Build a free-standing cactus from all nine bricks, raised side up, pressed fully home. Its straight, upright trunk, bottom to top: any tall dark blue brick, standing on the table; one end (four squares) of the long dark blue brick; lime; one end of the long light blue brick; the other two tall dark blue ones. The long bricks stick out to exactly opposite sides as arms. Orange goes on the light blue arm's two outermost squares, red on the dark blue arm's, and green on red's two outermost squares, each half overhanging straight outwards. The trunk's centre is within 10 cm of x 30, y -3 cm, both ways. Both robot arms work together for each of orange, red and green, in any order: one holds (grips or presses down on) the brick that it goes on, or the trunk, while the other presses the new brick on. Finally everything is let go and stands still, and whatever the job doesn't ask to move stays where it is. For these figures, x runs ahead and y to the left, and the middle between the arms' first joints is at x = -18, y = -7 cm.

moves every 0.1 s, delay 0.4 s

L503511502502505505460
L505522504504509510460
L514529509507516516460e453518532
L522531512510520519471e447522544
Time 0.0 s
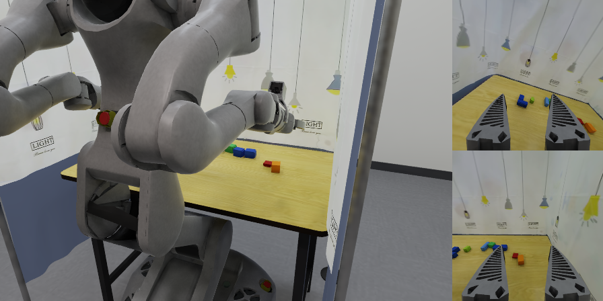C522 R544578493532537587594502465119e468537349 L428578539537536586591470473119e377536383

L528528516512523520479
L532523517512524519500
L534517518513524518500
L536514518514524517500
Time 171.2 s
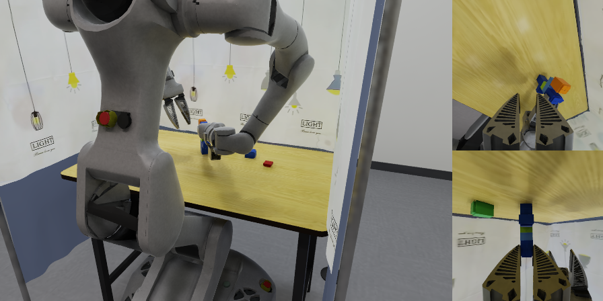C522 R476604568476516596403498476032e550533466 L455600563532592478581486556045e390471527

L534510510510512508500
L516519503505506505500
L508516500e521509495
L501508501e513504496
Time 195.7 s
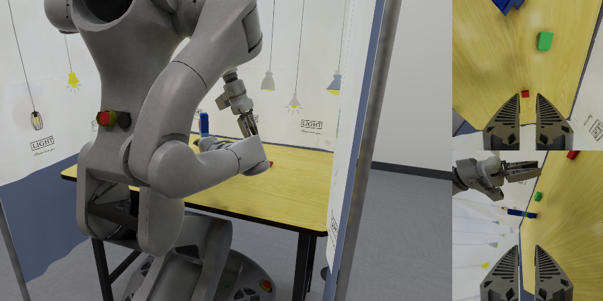C522 R474605502461528588518596477044e462554371 L528613543535593485548496588046e442480519

R514499481494510527500 L499506497
R518492483496510528500e518492464 L499502499
R521489483498510529500e526489453 L499502499
R518490483499507524500 L499502499
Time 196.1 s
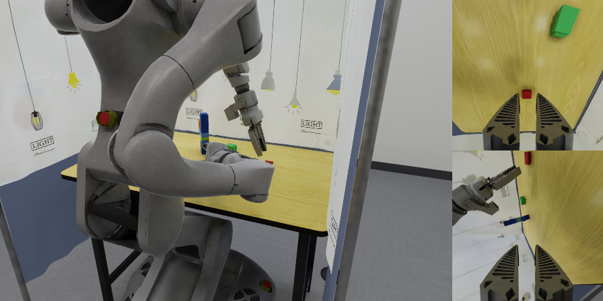C522 R480605494465524591476591467044e458552374 L534622538532594486541500591046e451488513

R516489487501506520500 L500502499
R512488493502504515500e519494478 Le496504504
R508492495502502510500e519496481 Le496503504
R503498496501500505500 L497502500
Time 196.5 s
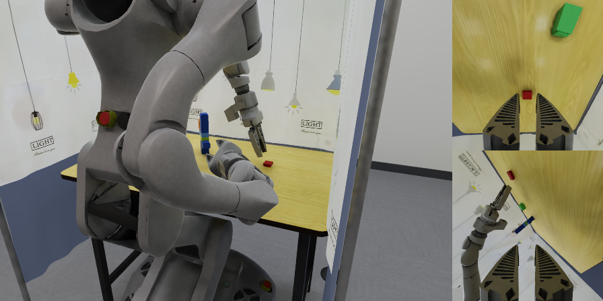C522 R488598490471513595441576472044e463550365 L534623538532594486541500591046e451489513

R498502498
R497501499 L502498499
R498500500 L502498499
hold
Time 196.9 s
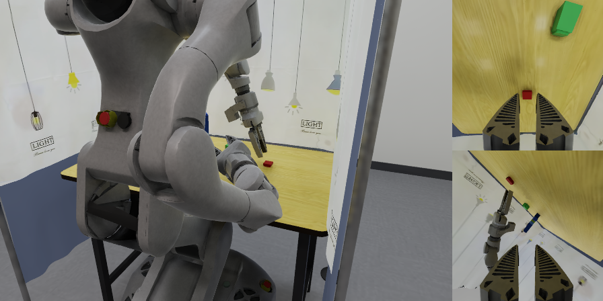C522 R495592487476503597424562479044e470548357 L534624538531594486541500591046e451490514

hold
hold
hold
hold
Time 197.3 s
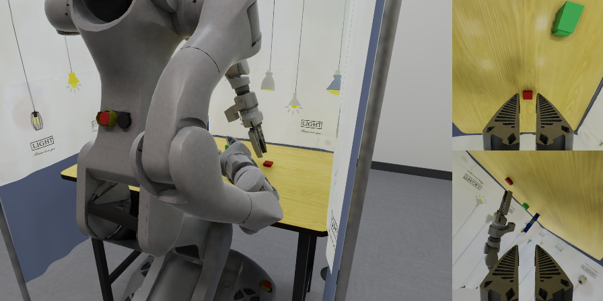C522 R495593486475503597424561479044e471548356 L534623538531594486541500591046e450490514

L502507499
L504514498
L505518497
L505518496
L505515496
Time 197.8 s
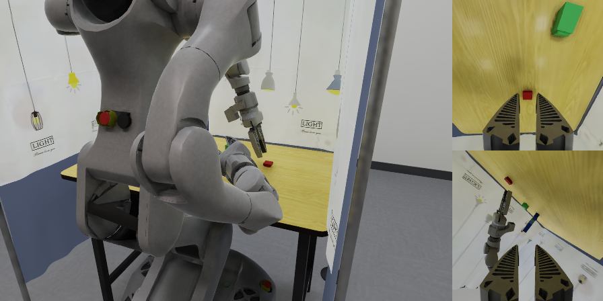C522 R494593486475503597423561479044e471548356 L534624538531594486541500591046e451490514

L504512496
L503507498500500500460
L501503499500500500460
L501500500500501500471
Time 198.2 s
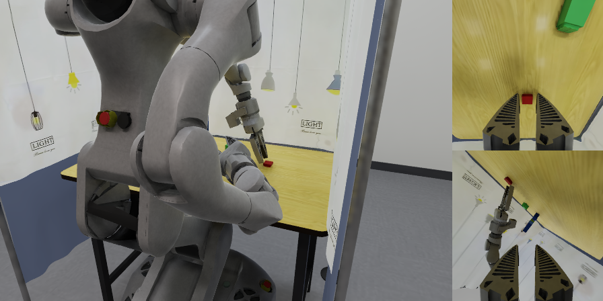C522 R494593486475503597423561479044e471548356 L536630537531594486541500591046e453496512

L500500501500501500471
L501500501501500500471
hold
hold
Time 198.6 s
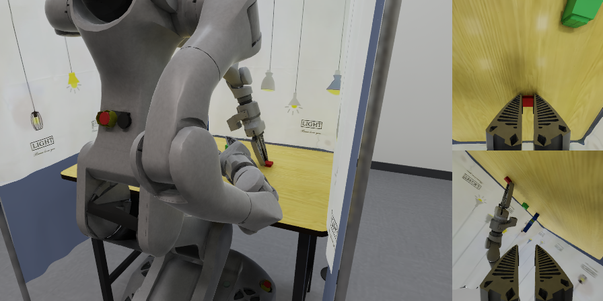C522 R494593486475503597423561478044e471548356 L536632537531594486541500591029e454498511

hold
hold
L500486500
L500472500
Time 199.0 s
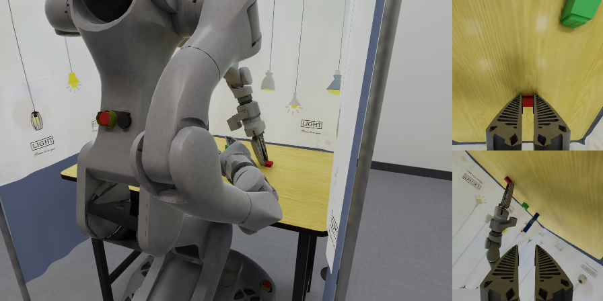C522 R494593486475503597423561478044e471548356 L536632537531594486541500591029e454498511

L496460496497505497490
L490458489494509495490
L482463481492517490490
L477468477492523485490
L473475478494524482490
